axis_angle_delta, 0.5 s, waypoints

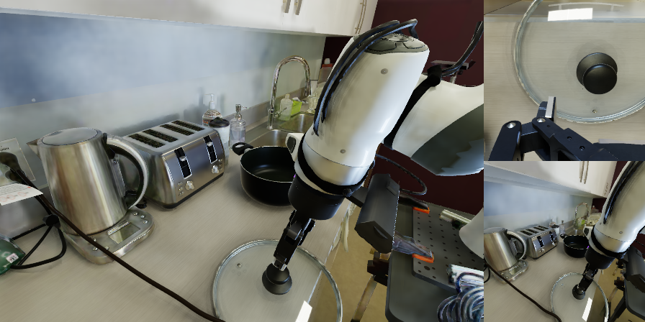R 375 322 117, 19 -1 -98, 2 100 -1, 88. Camera 293 627 450, 46 -76 -46, -84 -53 3

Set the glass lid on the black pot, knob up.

position: 0.9 1.1 -6.1; rotation: -0.65 -0.65 -0.38 0.2
